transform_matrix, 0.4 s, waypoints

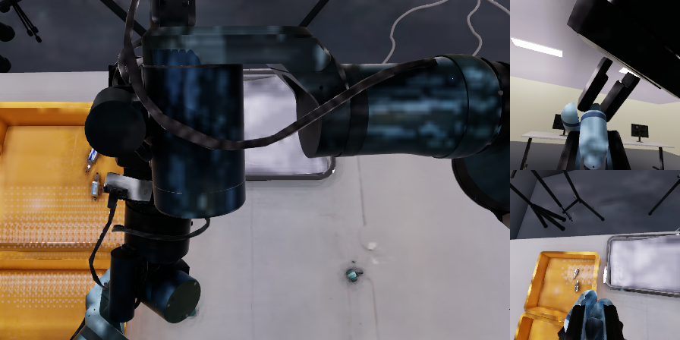R 428 98 410, 60 27 -75, 10 -96 -27, 16. L 414 101 366, 75 -14 65, -28 -95 12, 23. Camera 131 -6 860, 39 -1 -92, -1 -100 0
right matrix: 0.795 0.102 0.598 0.428 -0.082 -0.958 0.273 0.098 0.602 -0.266 -0.753 0.410; gripper: 0.016
left matrix: -0.598 -0.280 0.751 0.414 0.270 -0.953 -0.140 0.101 0.754 0.119 0.645 0.366; gripper: 0.023

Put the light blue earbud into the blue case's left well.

right matrix: 0.795 0.104 0.598 0.426 -0.081 -0.958 0.275 0.099 0.601 -0.267 -0.753 0.406; gripper: 0.009
left matrix: -0.598 -0.280 0.751 0.414 0.271 -0.952 -0.140 0.102 0.755 0.120 0.645 0.366; gripper: 0.000
